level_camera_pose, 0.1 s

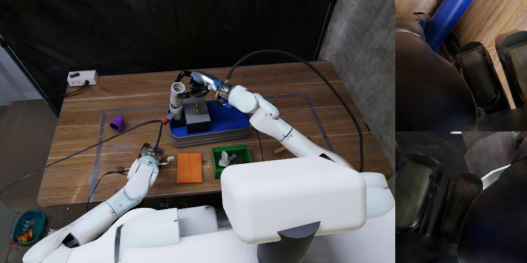R -72 755 745, -93 37 -6, 14 19 -97, 47, tips 32 -130 246, 33 -191 247, 32 -137 143, 51 -142 133, 63 -144 118. L -183 1027 563, -24 97 -1, -14 -2 99, 15, tips -38 153 232, -40 178 232, -17 148 143, 1 155 132, 19 160 122. Camera 1039, 0 81 59, 100 0 0
R482689436407537494514519403047t500500500i500500500m500500500r500500500l500500500 L454757391476597499486498599015t500500500i500500500m500500500r500500500l500500500

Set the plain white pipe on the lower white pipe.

R482689436407537494514519403000t500501500 L454757391476597499486498599028t498495502i499503501
